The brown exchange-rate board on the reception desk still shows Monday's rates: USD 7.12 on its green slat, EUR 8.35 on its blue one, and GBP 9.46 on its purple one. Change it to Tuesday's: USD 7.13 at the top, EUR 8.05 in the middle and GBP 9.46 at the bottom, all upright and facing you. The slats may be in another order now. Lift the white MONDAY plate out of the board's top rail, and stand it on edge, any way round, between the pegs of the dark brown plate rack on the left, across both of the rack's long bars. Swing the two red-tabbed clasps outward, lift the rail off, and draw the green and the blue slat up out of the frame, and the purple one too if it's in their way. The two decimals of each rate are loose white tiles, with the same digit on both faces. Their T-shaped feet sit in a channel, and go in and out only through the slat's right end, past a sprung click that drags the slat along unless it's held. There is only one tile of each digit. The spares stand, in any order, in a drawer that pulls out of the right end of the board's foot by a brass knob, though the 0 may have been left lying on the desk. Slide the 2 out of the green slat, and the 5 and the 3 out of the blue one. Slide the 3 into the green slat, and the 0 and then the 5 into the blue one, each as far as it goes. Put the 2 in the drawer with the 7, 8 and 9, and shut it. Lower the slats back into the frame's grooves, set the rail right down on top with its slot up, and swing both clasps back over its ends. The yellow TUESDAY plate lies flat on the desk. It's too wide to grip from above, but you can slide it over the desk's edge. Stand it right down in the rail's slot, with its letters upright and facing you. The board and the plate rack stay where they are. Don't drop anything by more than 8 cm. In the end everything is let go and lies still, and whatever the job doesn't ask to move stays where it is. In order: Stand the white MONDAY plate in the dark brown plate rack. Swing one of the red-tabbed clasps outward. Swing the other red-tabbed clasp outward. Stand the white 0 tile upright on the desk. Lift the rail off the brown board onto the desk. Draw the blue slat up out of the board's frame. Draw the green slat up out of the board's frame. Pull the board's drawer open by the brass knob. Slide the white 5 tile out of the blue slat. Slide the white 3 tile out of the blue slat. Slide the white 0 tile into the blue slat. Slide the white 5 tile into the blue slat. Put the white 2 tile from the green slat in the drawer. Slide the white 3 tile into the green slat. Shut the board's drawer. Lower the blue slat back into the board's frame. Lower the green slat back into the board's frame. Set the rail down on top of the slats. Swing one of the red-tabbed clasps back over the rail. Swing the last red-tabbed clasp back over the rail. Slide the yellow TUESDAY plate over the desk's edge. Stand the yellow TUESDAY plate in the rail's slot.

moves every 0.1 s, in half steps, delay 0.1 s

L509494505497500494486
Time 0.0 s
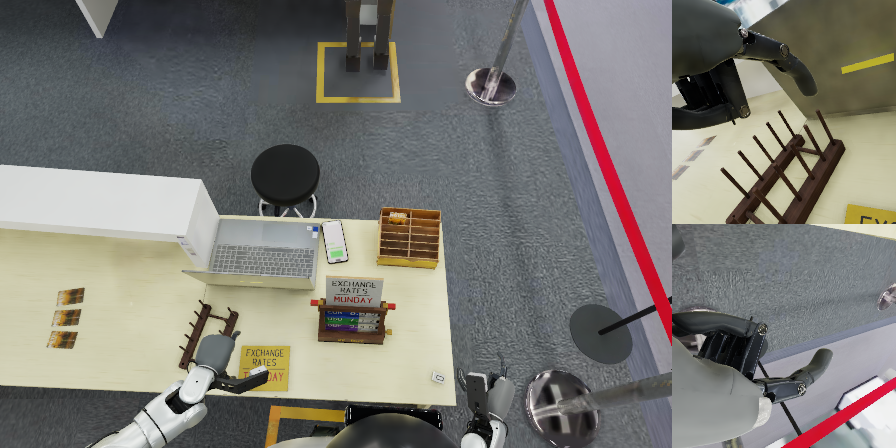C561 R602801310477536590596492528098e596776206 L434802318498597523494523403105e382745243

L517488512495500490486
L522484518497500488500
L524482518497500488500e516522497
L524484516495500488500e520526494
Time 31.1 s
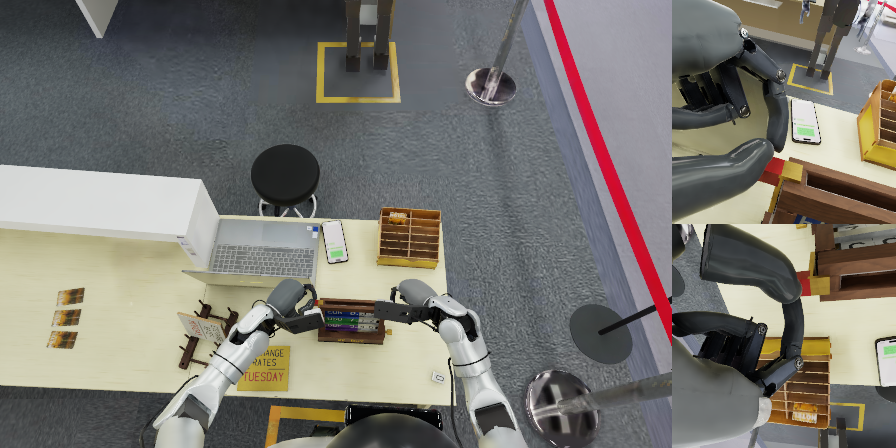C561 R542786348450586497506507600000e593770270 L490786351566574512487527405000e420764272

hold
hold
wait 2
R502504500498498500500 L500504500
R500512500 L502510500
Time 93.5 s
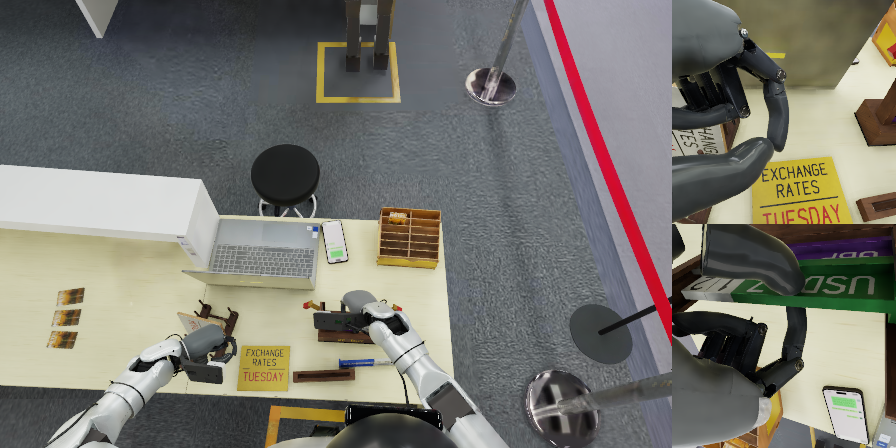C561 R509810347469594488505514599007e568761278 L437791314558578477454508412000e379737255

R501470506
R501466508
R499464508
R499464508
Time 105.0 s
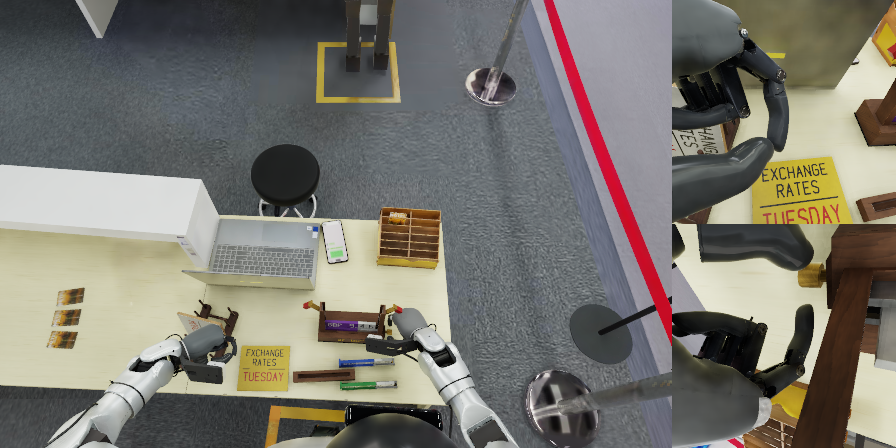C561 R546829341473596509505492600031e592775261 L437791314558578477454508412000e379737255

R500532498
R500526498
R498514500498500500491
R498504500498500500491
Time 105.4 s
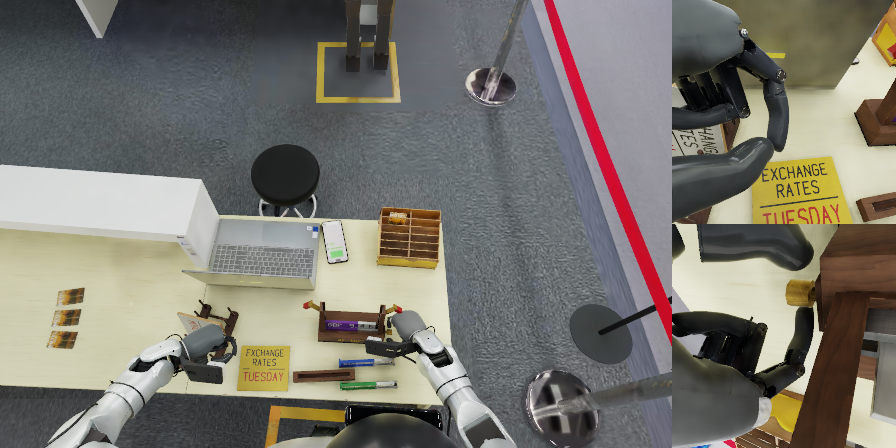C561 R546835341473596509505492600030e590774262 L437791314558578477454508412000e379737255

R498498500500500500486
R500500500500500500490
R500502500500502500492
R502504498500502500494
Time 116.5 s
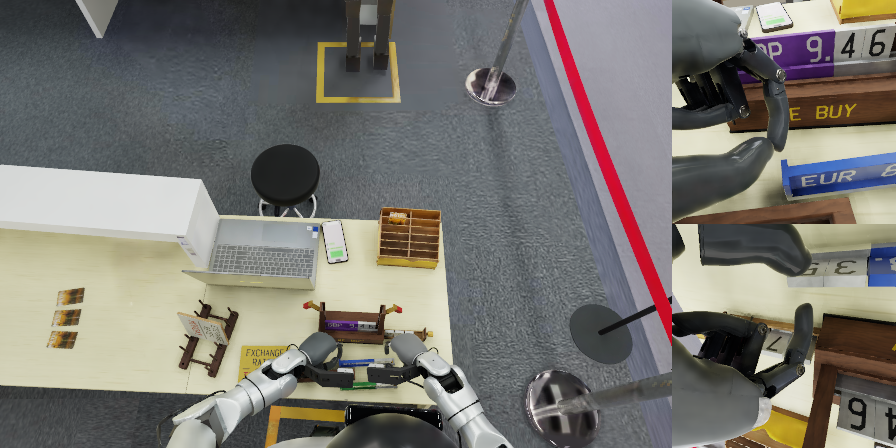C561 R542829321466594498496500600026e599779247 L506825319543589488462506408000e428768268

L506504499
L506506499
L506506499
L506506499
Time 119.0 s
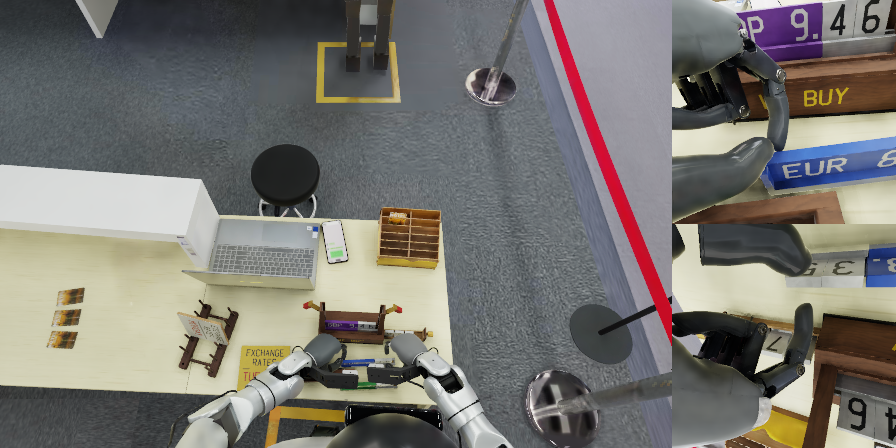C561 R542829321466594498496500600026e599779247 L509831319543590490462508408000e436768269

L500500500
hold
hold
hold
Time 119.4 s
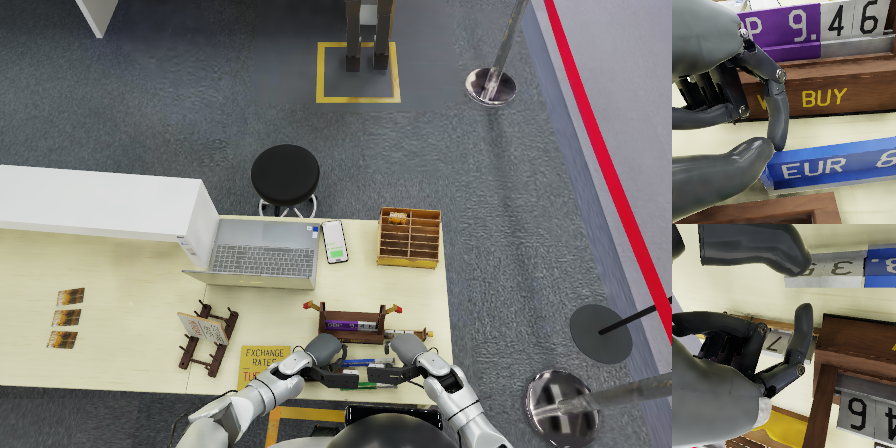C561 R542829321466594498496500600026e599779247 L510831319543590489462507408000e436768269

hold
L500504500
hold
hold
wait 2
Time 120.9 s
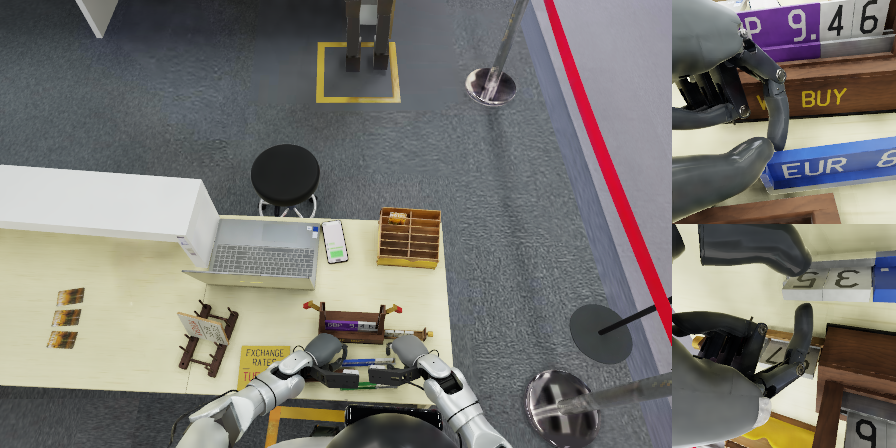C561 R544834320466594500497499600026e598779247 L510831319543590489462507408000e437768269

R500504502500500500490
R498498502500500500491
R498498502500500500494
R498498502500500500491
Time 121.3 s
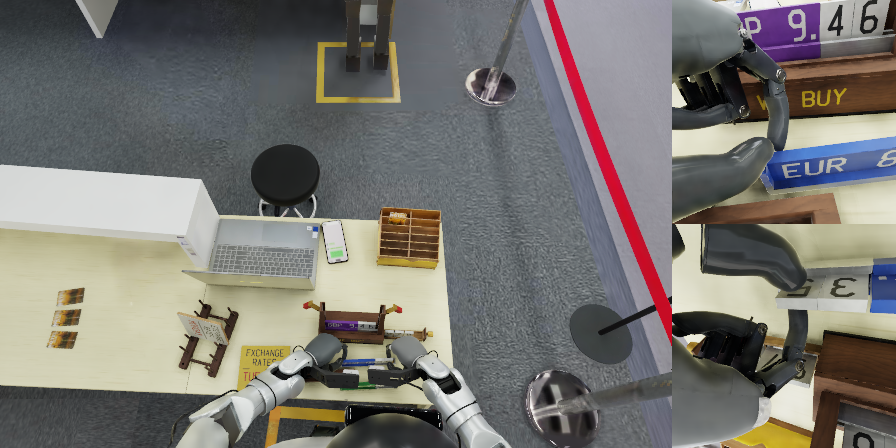C561 R543835320466594499497500600009e597779247 L510831319543590489462507408000e437768269

R500500502500500500495
R508500501
R516500501
R524500502
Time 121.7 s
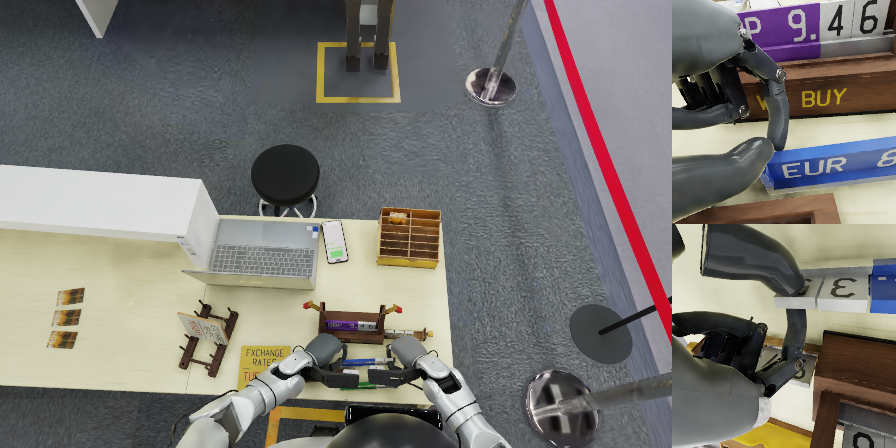C561 R544835320466594499497500600006e597779247 L510831319543590489462507408000e437768269

R528500503
R528500501
R528500501
R528500501
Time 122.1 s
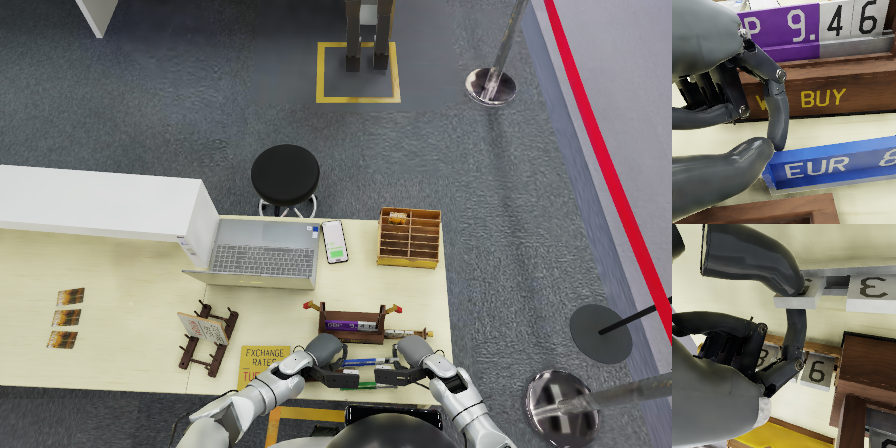C561 R549835321466594499497500600006e601778247 L510831319543590489462508408000e437768269

R528500501
R526488502
R524476502
R520460502
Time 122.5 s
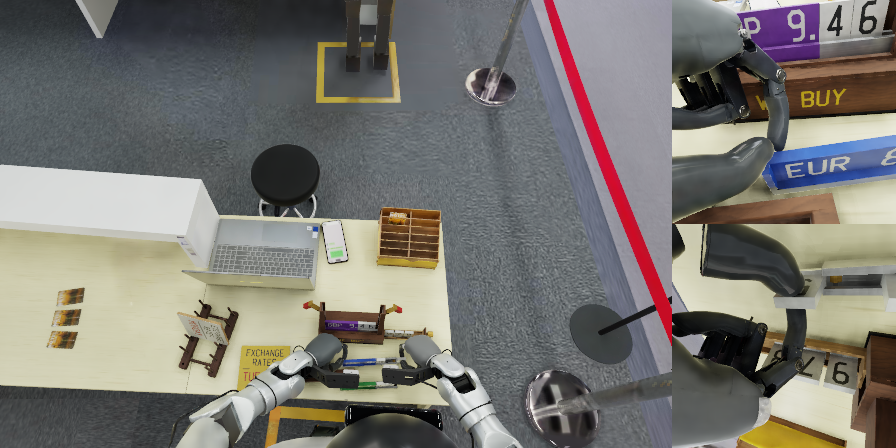C561 R554833321466594499497500600006e604778246 L510831319543590489462508408000e437768269

R520450500
R512470501
R506492499
hold
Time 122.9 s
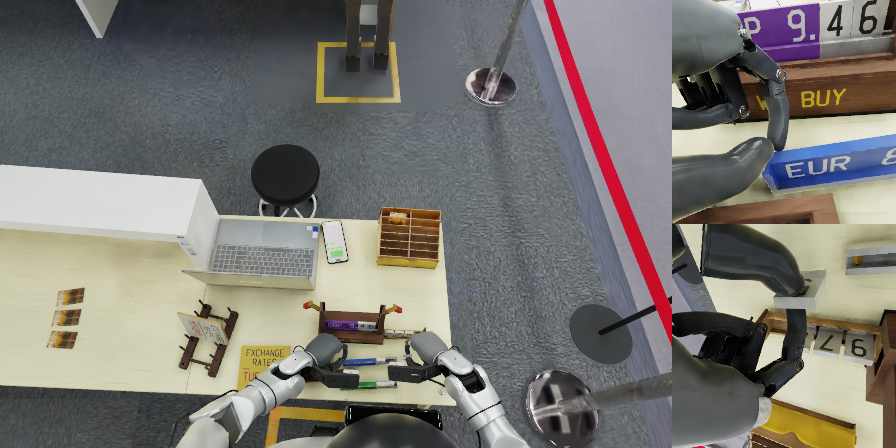C561 R556826321466594499497500600006e608777244 L510831319543590489462508408000e437768269

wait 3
R526512496500498500497
R543520490498496500497
R547524490
R535518493
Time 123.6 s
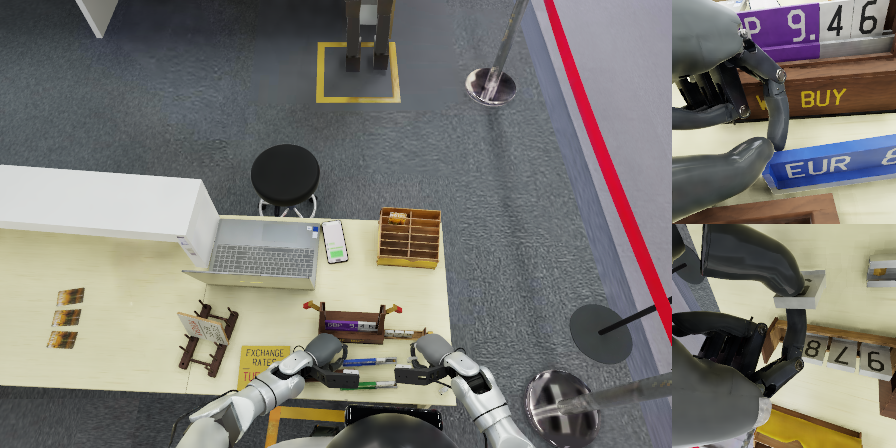C561 R562829320466594498495500600006e611776244 L510831319543590489462508408000e437768269

R524512494498498500497
R516514495
R510516499
R508516499
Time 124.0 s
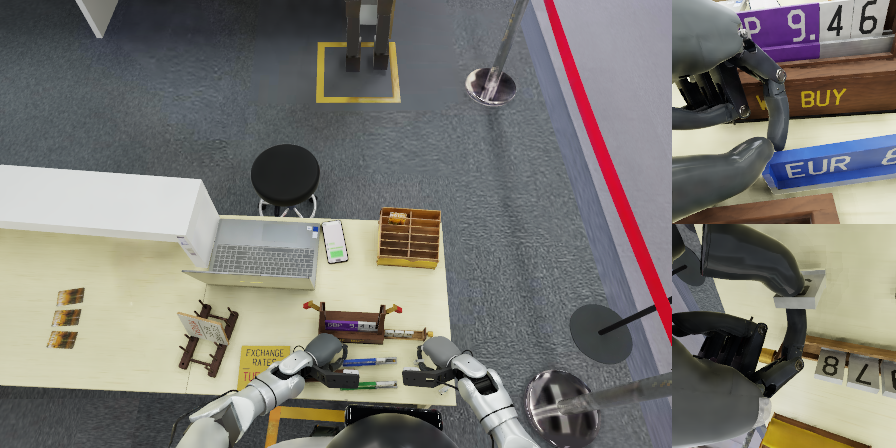C561 R566832319466594497494501600006e613775243 L510831319543590489462508408000e437768269

R504512500
R502510500
R500508500
R500508500
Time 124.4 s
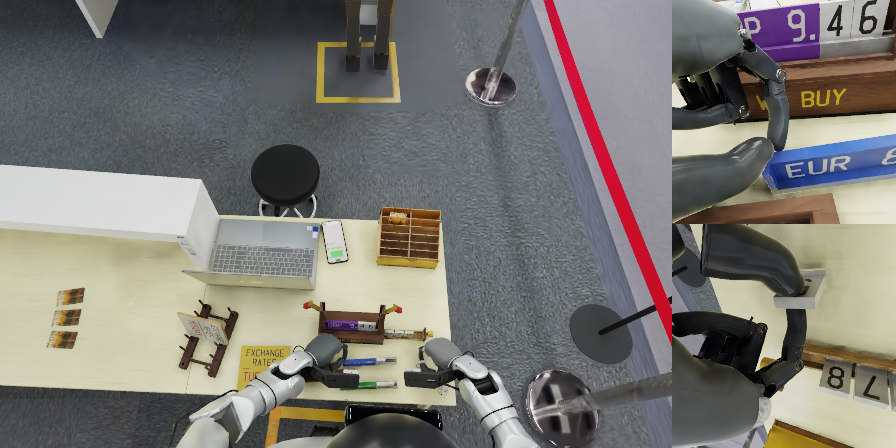C561 R567834318466594497495501600006e613775244 L510831319543590489462508408000e437768269

R498510500
R498510500
R496506500500498500514
hold
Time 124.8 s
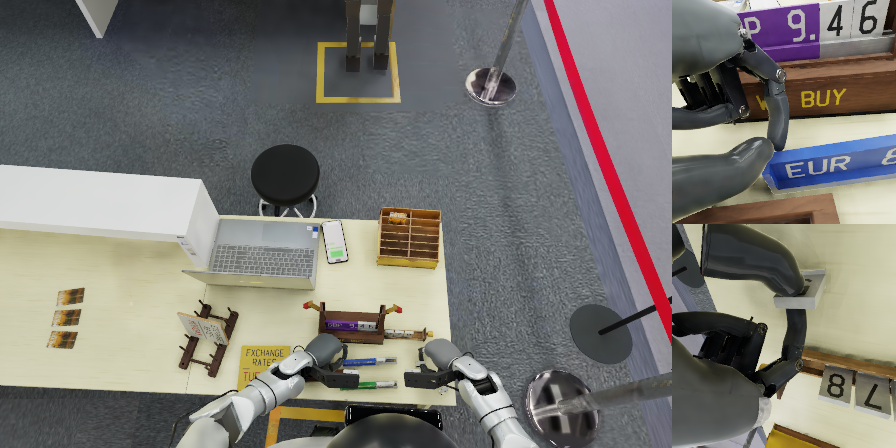C561 R568836318466594497494501600006e612775244 L510831319543590489462508408000e437768269

R498500500500500500496
R498498500500500500492
hold
hold
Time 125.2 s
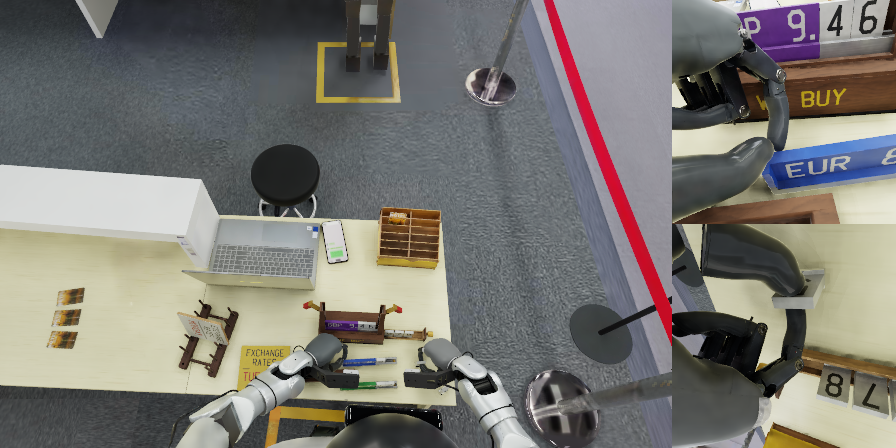C561 R567836318466594497494501600006e612775244 L510831319543590489462508408000e437768269

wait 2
R500500500500500500511
R500500500500500500511
R500500500500500500505
hold
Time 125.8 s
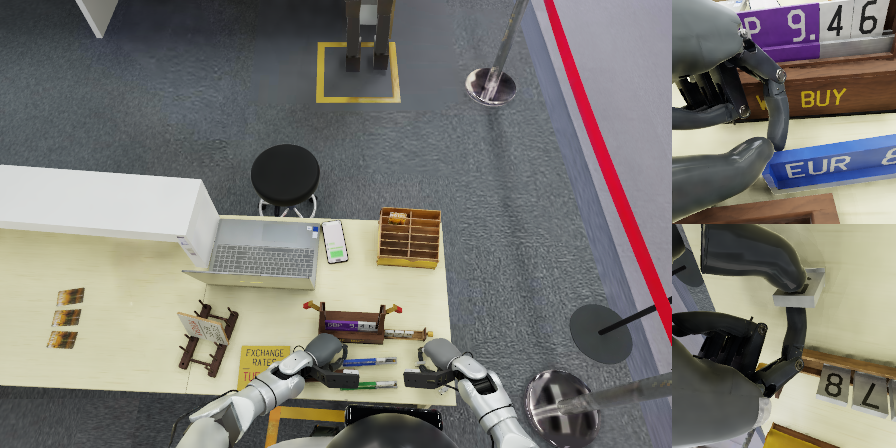C561 R567836318466594497494501600010e612775244 L510831319543590489462508408000e437768269

hold
hold
R500500500500500500514
R500500500500500500514
R500500500500500500507
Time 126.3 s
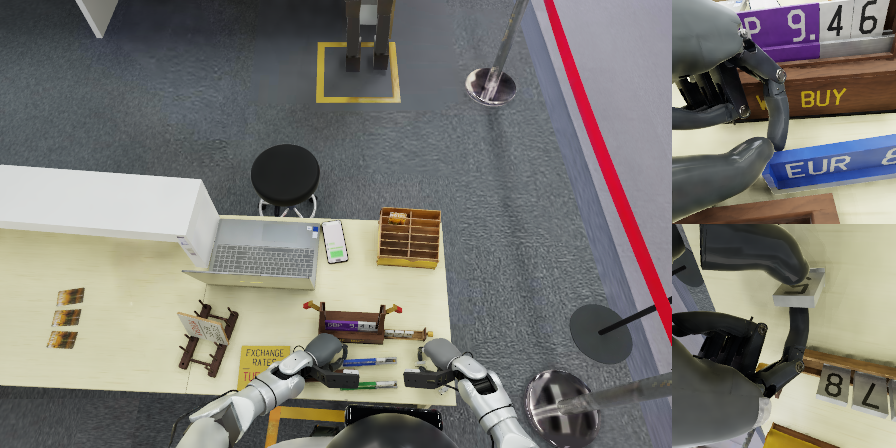C561 R567836318466594497494501600019e612775244 L510831319543590489462508408000e437768269

hold
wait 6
R500478500
R498456500
R474462502
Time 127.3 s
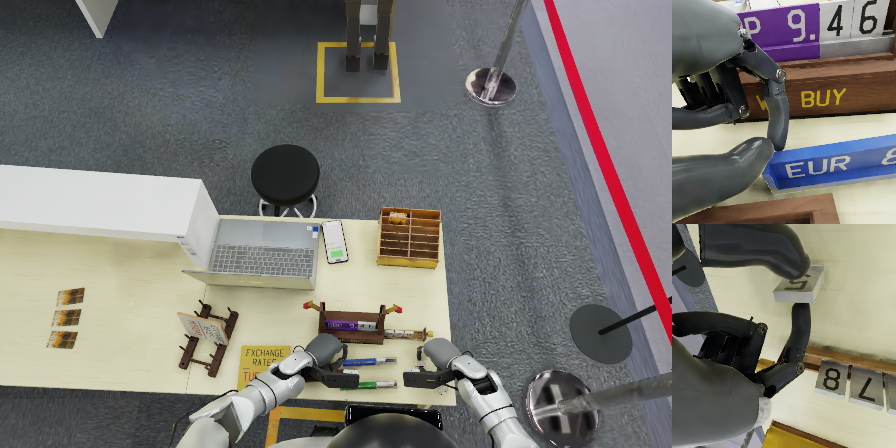C561 R567833318466594496494502600022e612775244 L510831319543590489462508408000e437768269

R446478503
R452488500502500502500
R450494503
R440500503502502500500
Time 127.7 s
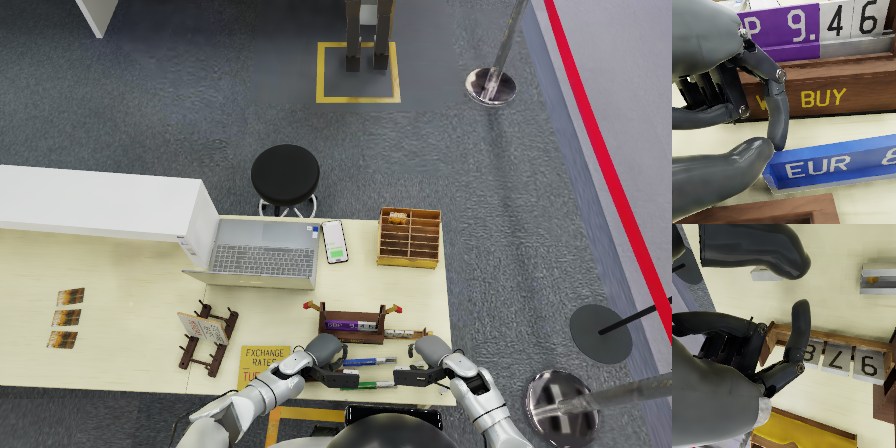C561 R559829319466594498495501600022e609776244 L510831319543590489462508408000e437768269

R430500504
R454500504
R464498503500502500500
R466500503
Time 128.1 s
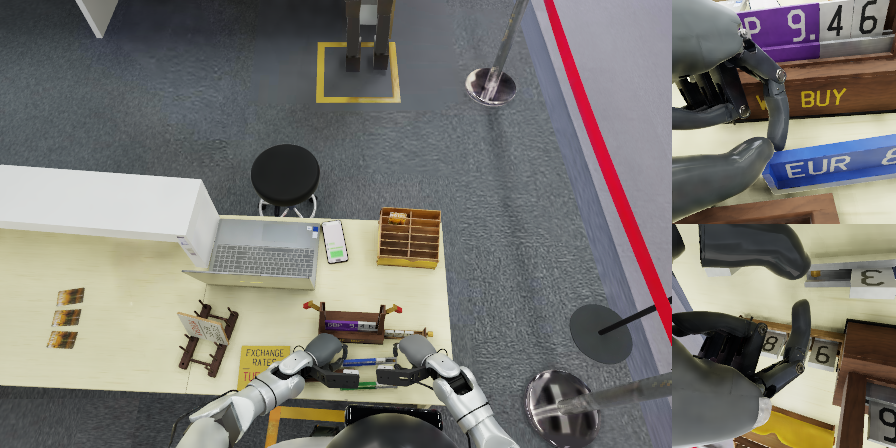C561 R548829320466594499496500600022e602778245 L510831319543590489462508408000e437768269

R464500501
R472500501
R478500502
R482500502
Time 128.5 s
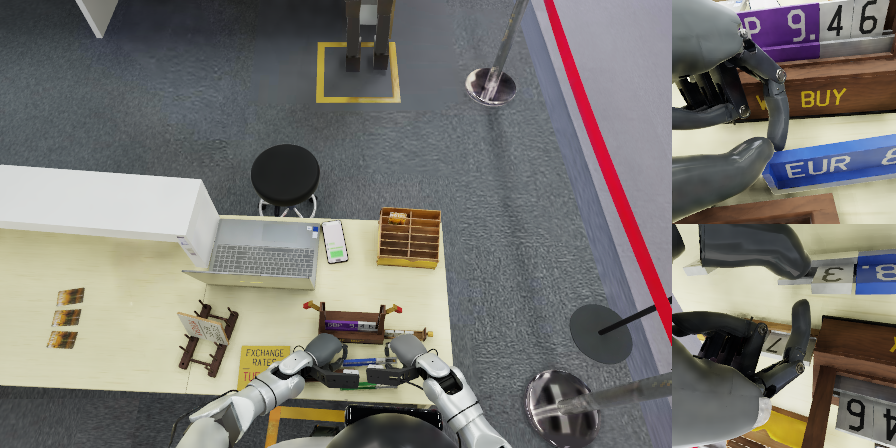C561 R542829320466594499496500600022e598779246 L510831319543590489462508408000e437768269

R486500501
R490500501
R490500501
R490500501502502500500
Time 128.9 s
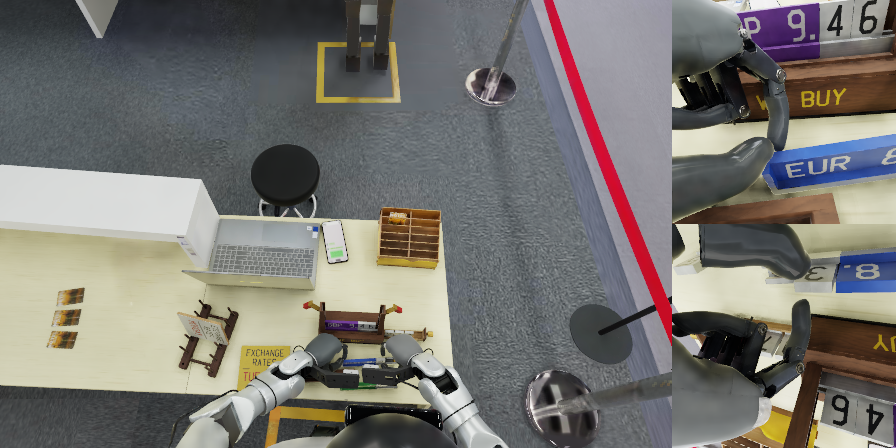C561 R539829320466594499496500600022e596779246 L510831319543590489462508408000e437768269

R490500501
R492502499
R496502498
hold
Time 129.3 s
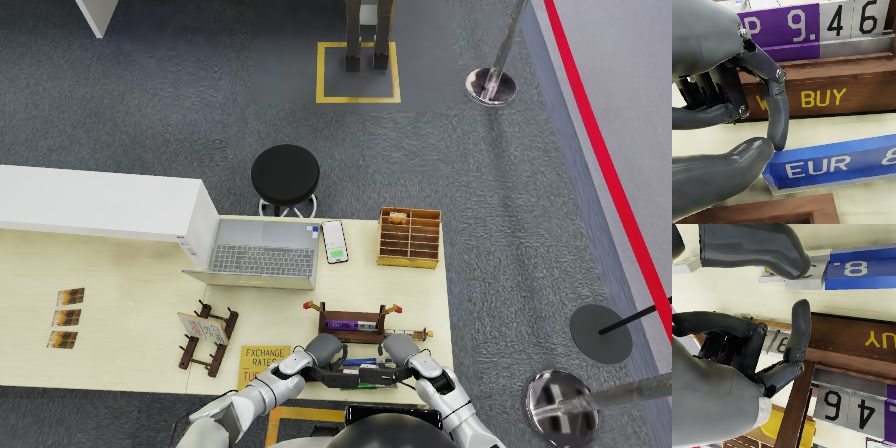C561 R537828320466594500497499600022e595779246 L510831319543590489462508408000e437768269

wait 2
R502516502500498498500
R506528503500496498500
R504530504
R502526504
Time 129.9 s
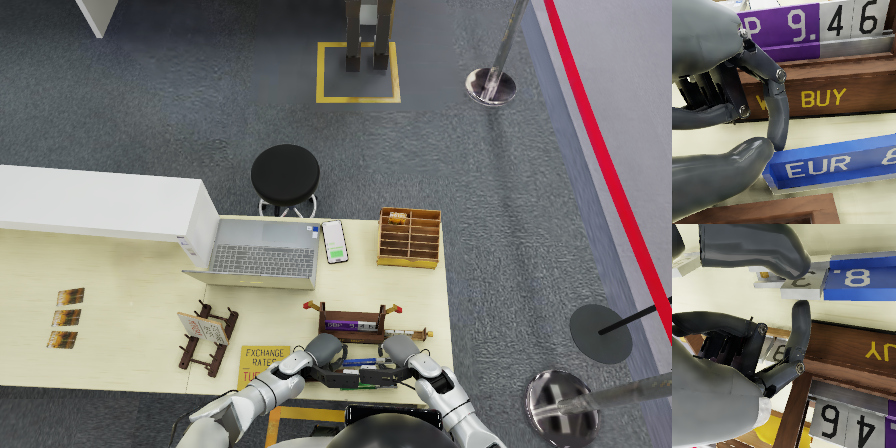C561 R538832321466594499496499600022e595779248 L510831319543590489462508408000e437768269

R500514500500500502491
R500504500500500500491
R500502502500500500490
R500502500500500500494
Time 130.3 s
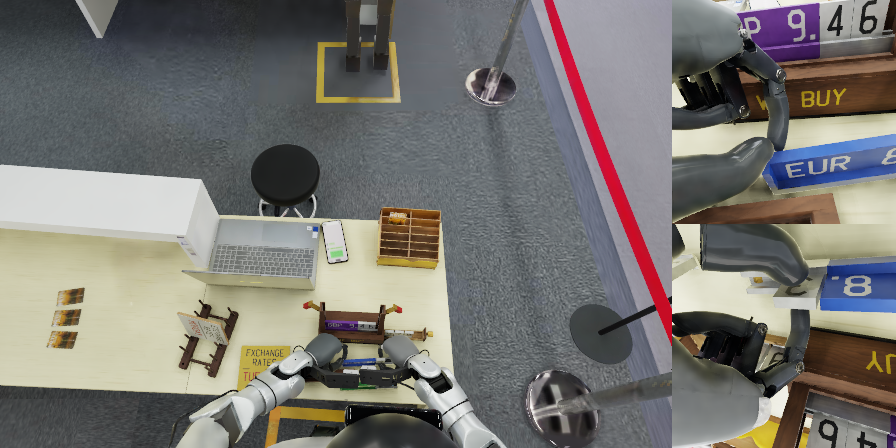C561 R538835321466594500496499600017e594779248 L510831319543590489462508408000e437768269

R500500502500500500491
R498498502500500500493
R506498501
R514500501
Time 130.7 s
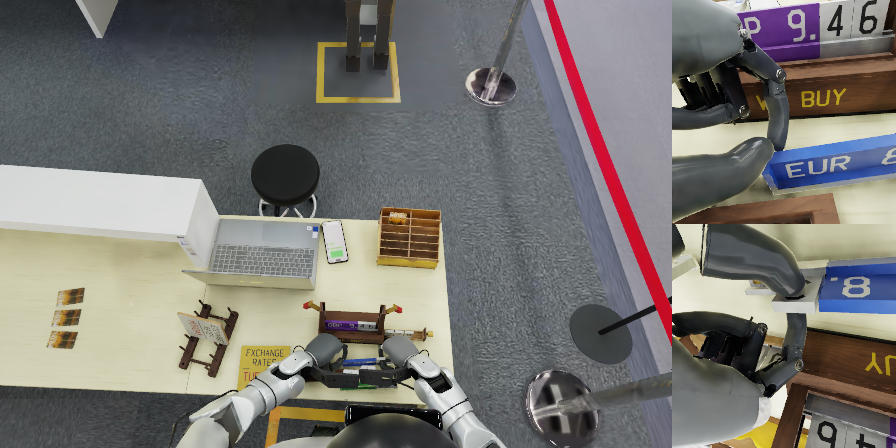C561 R538835321466594499496499600006e594779249 L510831319543590489462508408000e437768269

R522500502
R524502502
R526502502
R526500502
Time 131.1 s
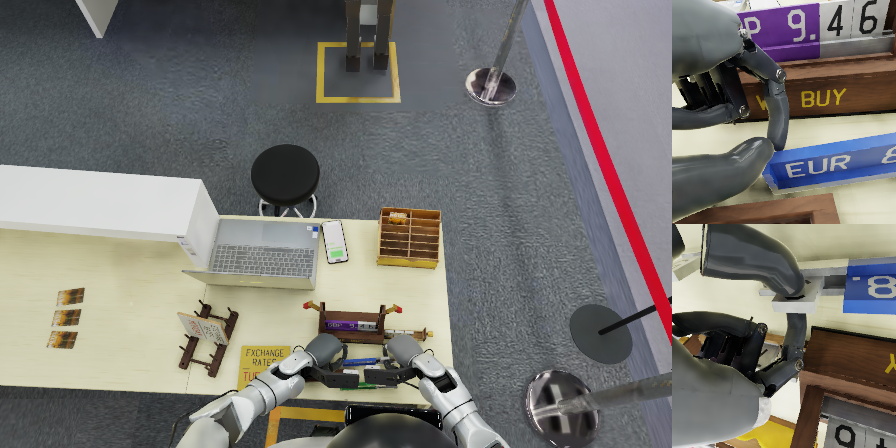C561 R541835321466594499495499600006e596779248 L510831319543590489462508408000e437768269

R526500502
R526502502
R526502500
R528502501
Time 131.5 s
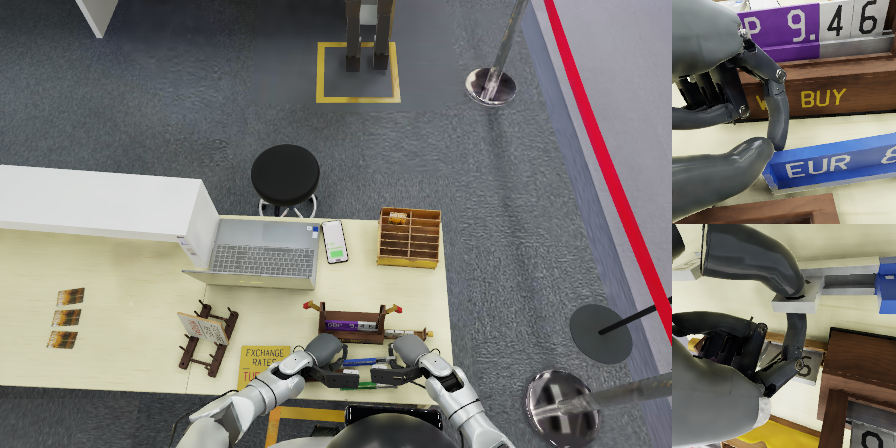C561 R546835321466594499495499600006e599778248 L510831319543590489462508408000e437768269

R526502502
R528500501
R528500501
R528502501
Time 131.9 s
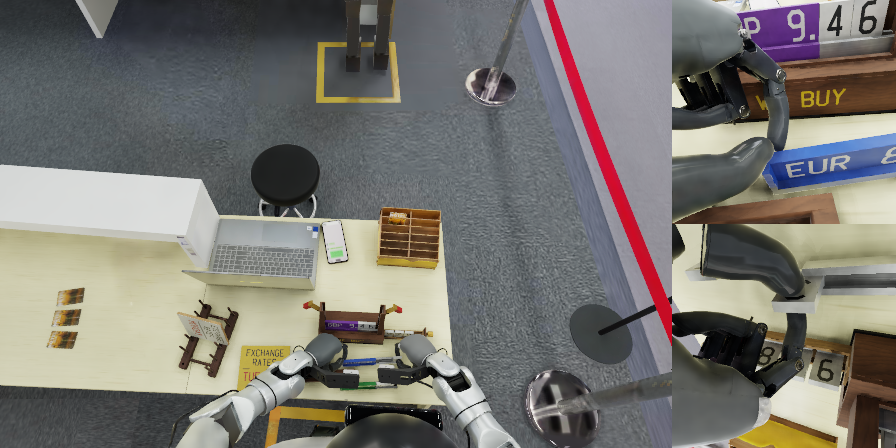C561 R550835321466594499495499600006e602778248 L510831319543590489462508408000e437768269

R524488502
R522476502
R520462502
R520454500
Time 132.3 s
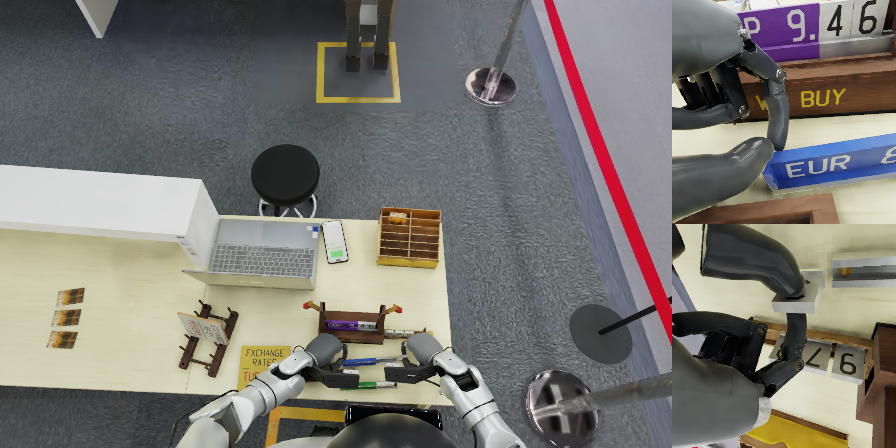C561 R555831322466594499495499600006e605777247 L510831319543590489462508408000e437768269

R512470501
R506492501
hold
hold
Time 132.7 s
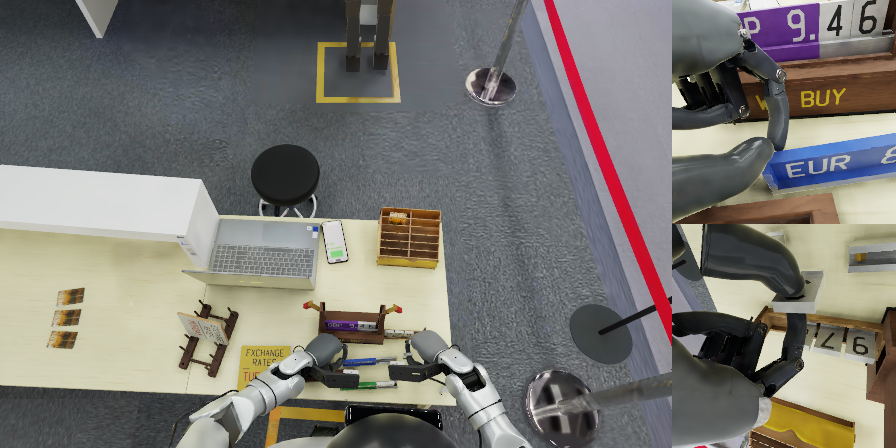C561 R557826322466594499496499600006e609776245 L510831319543590489462508408000e437768269

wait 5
R507504469
R515508440
R516512430500498502497
R529516439
R537518448502500502497
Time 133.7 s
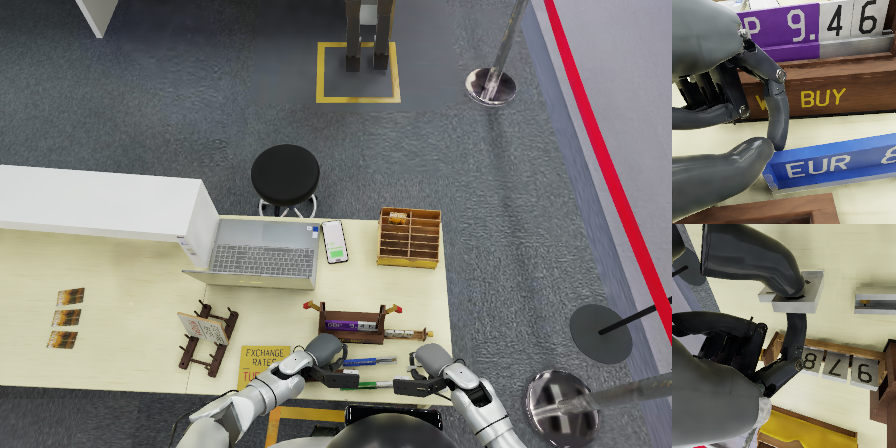C561 R560828312466594500495498600006e612776236 L510831319543590489462508408000e437768269

R536518457
R525514466
R518516476
R513516485502500502497
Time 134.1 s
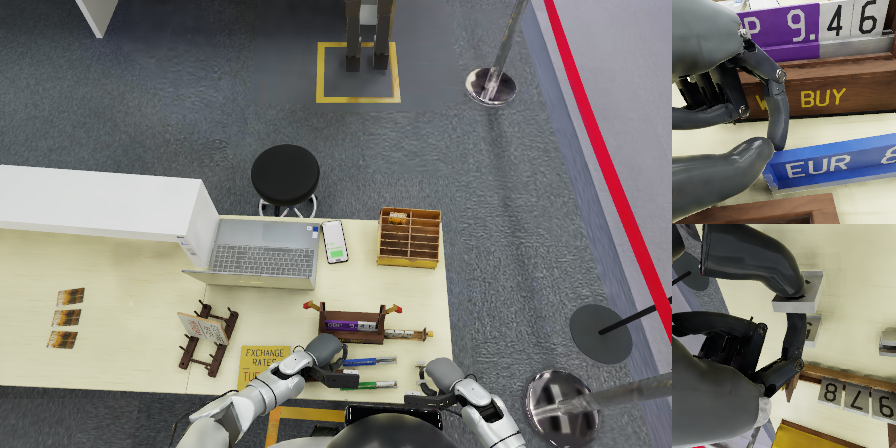C561 R566831304465594501496498600006e617774229 L510831319543590489462508408000e437768269

R513516487
R511514489
R507512491
R505508493
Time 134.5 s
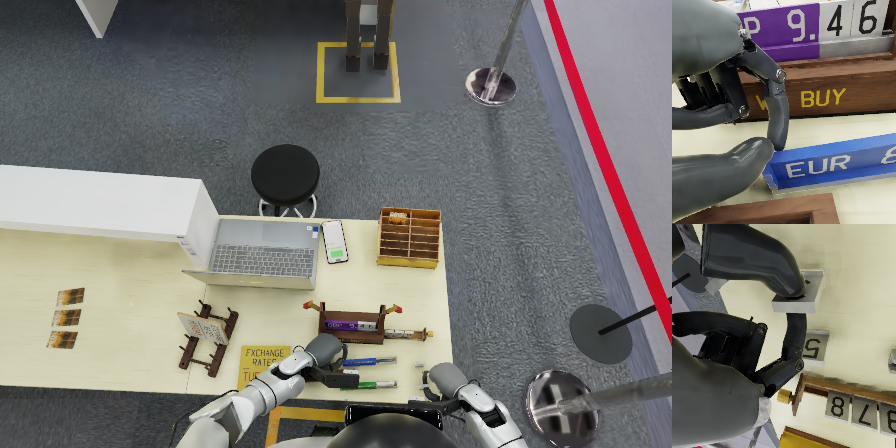C561 R569834301464593502496497600006e618774227 L510831319543590489462508408000e437768269

R502508498
R500510500
R498510500
R496508500
